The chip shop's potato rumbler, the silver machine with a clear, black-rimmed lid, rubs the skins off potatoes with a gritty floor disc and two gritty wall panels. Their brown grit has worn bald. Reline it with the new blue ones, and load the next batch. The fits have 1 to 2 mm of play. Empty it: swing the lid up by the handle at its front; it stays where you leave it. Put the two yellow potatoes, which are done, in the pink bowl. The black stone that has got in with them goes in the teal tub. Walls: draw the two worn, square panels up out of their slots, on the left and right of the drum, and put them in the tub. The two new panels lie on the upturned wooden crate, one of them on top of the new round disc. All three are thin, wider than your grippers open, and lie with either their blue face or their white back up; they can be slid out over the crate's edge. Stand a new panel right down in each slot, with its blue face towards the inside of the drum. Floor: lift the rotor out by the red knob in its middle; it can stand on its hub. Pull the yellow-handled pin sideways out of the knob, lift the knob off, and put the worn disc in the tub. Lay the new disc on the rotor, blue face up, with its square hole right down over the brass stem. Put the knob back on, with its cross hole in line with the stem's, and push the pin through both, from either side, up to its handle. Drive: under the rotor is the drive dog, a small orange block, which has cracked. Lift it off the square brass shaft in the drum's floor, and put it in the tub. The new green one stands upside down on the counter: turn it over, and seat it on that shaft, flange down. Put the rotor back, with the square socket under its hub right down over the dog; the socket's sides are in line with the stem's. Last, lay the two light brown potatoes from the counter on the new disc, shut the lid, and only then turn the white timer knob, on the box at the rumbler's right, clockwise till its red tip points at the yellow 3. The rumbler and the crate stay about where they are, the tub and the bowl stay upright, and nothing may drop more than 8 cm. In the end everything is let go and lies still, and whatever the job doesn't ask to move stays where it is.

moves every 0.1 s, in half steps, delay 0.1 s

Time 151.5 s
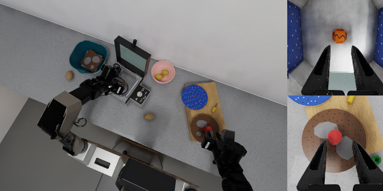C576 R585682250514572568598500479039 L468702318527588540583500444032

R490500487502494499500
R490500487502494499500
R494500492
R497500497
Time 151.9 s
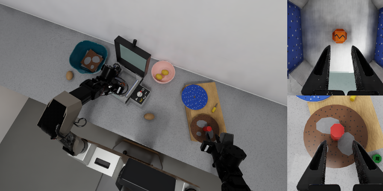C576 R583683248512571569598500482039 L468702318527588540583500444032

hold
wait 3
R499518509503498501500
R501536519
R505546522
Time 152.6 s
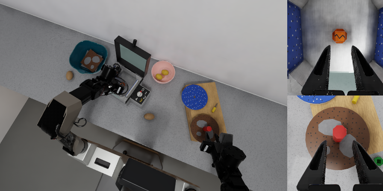C576 R583685250511569572599501484039 L468702318527588540583500444032

R506542526
R507534527
R506532526
R504520514
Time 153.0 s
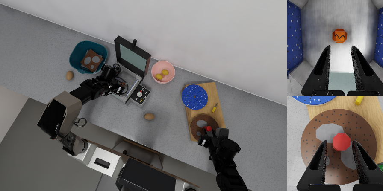C576 R584691255511570571599501484039 L468702318527588540583500444032

R502510504
R503502501500498500494
R503500501500498500494
R502500499500502500488
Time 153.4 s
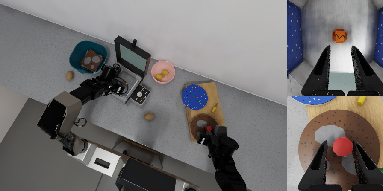C576 R584693256510570571599501485035 L468702318527588540583500444032

R502500499500502500488
R502502499500500500488
R500502500500500500488
R498500501500500500488
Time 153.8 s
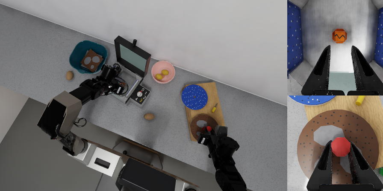C576 R584693256511570571599501484024 L468702318527588540583500444032

R500500500500500500494
R500500500500500500494
R500476500500500500494
R500452500500500500504
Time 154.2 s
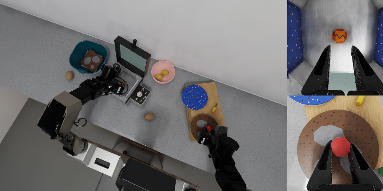C576 R584692255511571570599501484024 L468702318527588540583500444032

R501436502
R500436504
R500460504
R502482504
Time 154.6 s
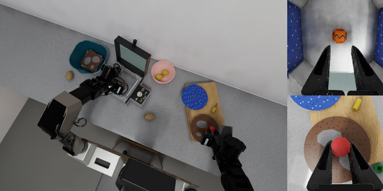C576 R584682256511570571599501484024 L468702318527588540583500444032

hold
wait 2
L504520505499500503500
L506540508
L508552510
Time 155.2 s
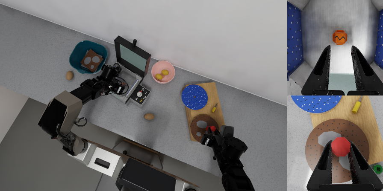C576 R584682256511570571599501484024 L469704320527587541583500445032

L508552508
L508544510
L508542510
L507528506
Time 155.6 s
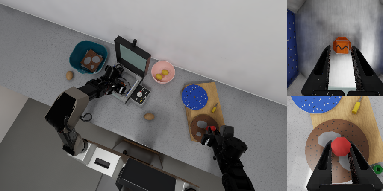C576 R584682256511570571599501484024 L470712322526588540583501445032

L503514501
L502504499498498501494
L502502499500498500494
L504500498500500500488
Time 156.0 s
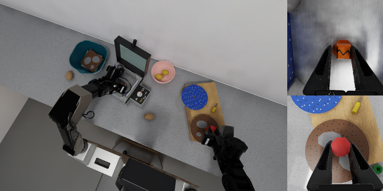C576 R584682256511570571599501484024 L470715322525589539584500445027

L504498498500500500488
L502500499500500500488
L500500500500500500489
L500500500500500500494
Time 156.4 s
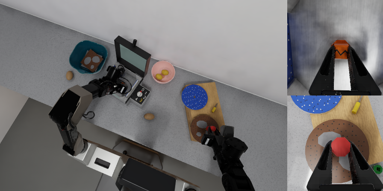C576 R584682256511570571599501484024 L471715322525589539584500445020

L500500500500500500494
L500478500500500500494
L500458500500500500504
L496434495
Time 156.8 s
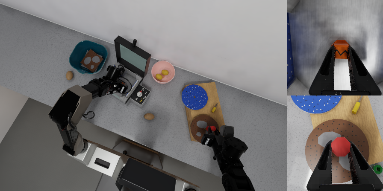C576 R584682256511570571599501484024 L470712322524589538584500445020

L494416490
L494418492
L496426495506502498500
L498458496
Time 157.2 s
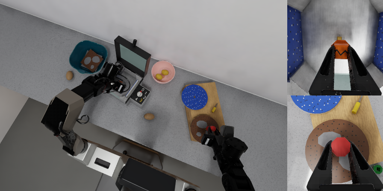C576 R584682256511570571599501484024 L469699319524589538584500445020

L500482500
L500496500
hold
hold
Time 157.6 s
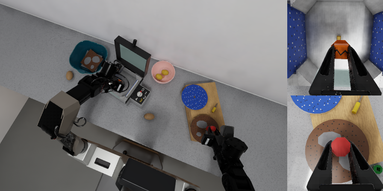C576 R584682256511570571599501484024 L469696319525588539583501445020

L483480522500496500500
L465462547501490497500
L453462565504486498500
L447472565502486499500
L446482562500486500500
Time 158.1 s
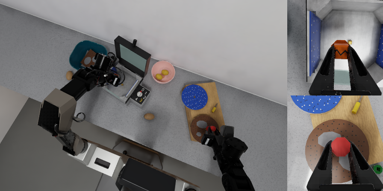C576 R584682256511570571599501484024 L463689328524588542586500450020

L460492540500490500500
L460502540500492500500
L453506548500492500500
L442508559500488500500
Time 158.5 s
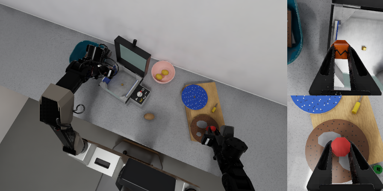C576 R584682256511570571599501484024 L455687337522587544589501454020

L456510540498490501500
L457514542500492500500
L453518548500492500500
L441520557500488500500
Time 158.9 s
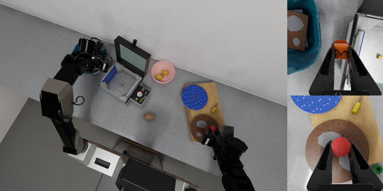C576 R584682256511570571599501484024 L447688346520587546591501459020

L458520539498492501500
L458524539498492501500
L454526545499492498500
L445528555500490500500
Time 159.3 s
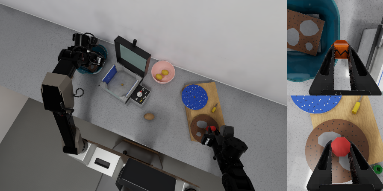C576 R584682256511570571599501484024 L439691354518586547593500464020

L455528538498492501500
L459534537498494501500
L458538544499494498500
L451540553500490500500
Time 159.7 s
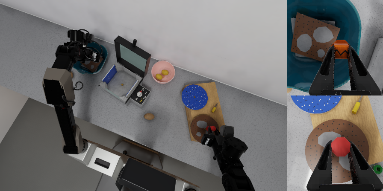C576 R584682256511570571599501484024 L432695362516586548595501468020

L454554545498490501500
L462562540497494499500
L477574529
L490582522
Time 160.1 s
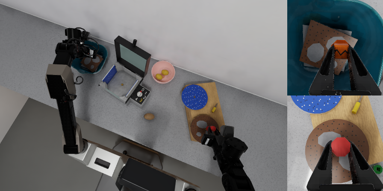C576 R584682256511570571599501484024 L425704371514586550596501472020

L497566508
L501562502
L503562507
L502542504498498501514
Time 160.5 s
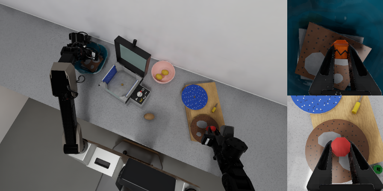C576 R584682256511570571599501484024 L424716373514586549596501472020

L504520498498498501513
L504506498499500498508
L504502500
L502502499
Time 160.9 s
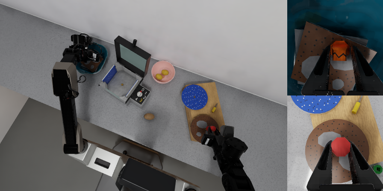C576 R584682256511570571599501484024 L424719372513587548596501473032

hold
L499482492
L496462484
L493440479
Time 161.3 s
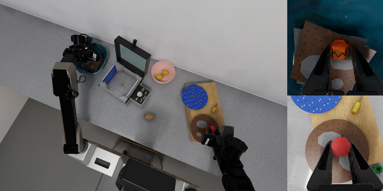C576 R584682256511570571599501484024 L424717371514587547596500473032

L494426481
L492434486
L492444492
L495468498
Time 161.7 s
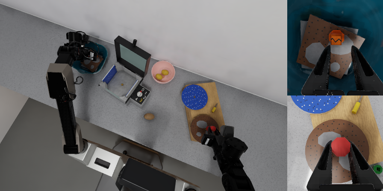C576 R584682256511570571599501484024 L424706368514587548596500473032

L496486500
L498496501
L497500499
hold
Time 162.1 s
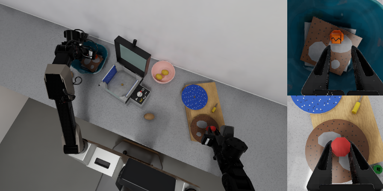C576 R584682256511570571599501484024 L424704368514586549596500473032

hold
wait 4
R502496495 L518488480505508502496
R504494490500498500500 L534476458510516504500
R505492491 L532474463508514503500
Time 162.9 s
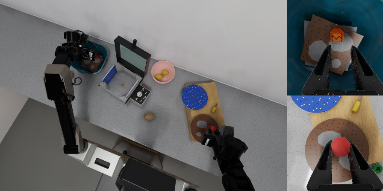C576 R584681255510570570599501485024 L424706364514586549595502469029

R506494493 L541456463514516503500
R505494491 L545458457519518503500
R505492491500498500500 L553462441517522504500
R502494495 L538466462512514504500
